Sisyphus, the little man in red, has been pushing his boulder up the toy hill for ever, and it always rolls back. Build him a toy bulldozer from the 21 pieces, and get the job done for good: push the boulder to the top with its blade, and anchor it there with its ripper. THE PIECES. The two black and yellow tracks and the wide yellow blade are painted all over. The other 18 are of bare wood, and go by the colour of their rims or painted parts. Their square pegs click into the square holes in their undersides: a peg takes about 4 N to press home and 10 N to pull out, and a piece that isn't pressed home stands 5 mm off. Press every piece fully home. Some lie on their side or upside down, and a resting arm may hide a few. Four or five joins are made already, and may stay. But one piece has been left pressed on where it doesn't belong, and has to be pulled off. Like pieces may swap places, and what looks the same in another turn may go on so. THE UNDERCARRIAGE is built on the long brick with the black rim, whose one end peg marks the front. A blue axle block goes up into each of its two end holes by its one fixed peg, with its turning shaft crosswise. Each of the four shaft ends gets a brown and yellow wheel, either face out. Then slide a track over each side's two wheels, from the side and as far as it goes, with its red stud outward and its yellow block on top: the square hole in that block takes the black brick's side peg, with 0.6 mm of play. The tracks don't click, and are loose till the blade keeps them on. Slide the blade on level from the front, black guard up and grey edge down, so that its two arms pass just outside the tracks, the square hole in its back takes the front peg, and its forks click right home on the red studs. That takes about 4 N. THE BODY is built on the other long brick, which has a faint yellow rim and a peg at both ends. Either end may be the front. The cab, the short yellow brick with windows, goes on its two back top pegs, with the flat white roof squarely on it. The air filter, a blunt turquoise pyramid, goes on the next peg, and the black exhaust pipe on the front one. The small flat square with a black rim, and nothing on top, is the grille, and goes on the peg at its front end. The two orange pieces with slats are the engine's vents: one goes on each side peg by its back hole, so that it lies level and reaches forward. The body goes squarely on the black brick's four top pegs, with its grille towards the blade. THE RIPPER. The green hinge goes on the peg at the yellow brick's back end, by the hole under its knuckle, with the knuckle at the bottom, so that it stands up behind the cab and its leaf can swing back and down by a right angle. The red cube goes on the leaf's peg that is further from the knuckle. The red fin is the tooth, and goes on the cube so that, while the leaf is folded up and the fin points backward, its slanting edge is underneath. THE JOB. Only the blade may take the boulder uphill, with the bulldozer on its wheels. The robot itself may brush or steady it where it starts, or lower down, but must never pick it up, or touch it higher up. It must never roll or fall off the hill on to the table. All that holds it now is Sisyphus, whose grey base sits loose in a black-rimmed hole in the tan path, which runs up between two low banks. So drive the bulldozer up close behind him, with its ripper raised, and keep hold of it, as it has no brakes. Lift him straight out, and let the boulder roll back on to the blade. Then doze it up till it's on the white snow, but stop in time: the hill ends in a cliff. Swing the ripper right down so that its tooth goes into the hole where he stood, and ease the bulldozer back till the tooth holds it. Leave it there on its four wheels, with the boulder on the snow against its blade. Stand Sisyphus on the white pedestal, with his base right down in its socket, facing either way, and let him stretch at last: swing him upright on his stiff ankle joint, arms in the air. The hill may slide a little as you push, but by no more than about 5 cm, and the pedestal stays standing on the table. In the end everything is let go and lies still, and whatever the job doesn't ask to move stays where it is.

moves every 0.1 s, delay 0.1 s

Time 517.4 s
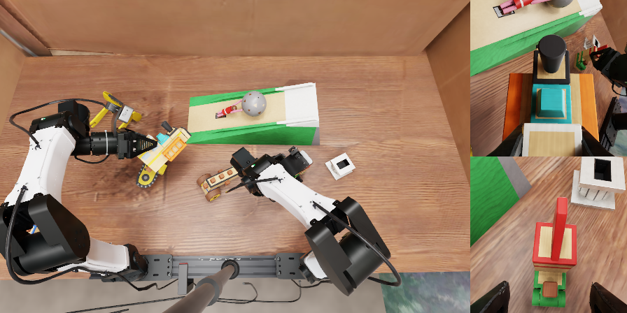C571 R543693309562569538557493418051 L444667321586547520550427453031

R490471505489485501520
R492469504488484501510
R492468504488484500500
R494472504487483500500
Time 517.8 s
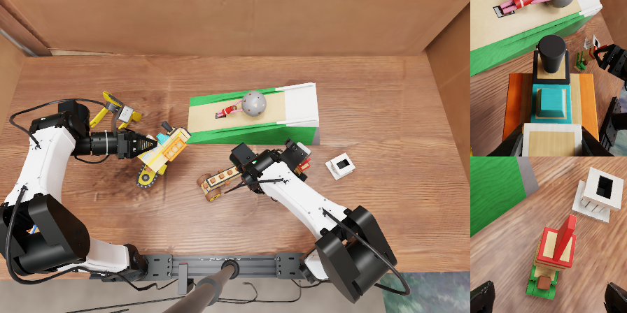C571 R541687309560571537568479429071 L444667321586547520550427453031

R495475504487482500500
R495481503486482500500
R495484503486481500500
R494486504486481500500
